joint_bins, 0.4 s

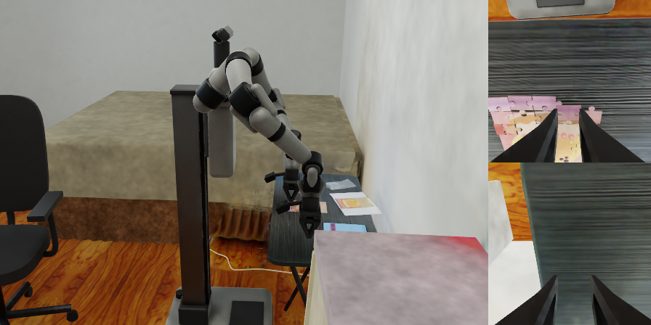R joints -48 72 -76 -91 -81 -44 -17, 345 -366 81, 1 0 -100, 5 100 0, 28. L joints -30 40 -76 -109 -69 -23 -67, 303 29 24, 0 0 -100, 6 100 0, 18. Torso joints 677. Base. Camera 208 -1732 822, -5 94 -34, 100 6 0

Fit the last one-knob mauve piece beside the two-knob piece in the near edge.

128 128 128 128 128 128 128 77 129 128 128 128 127 128 128 39 128 128 128 128
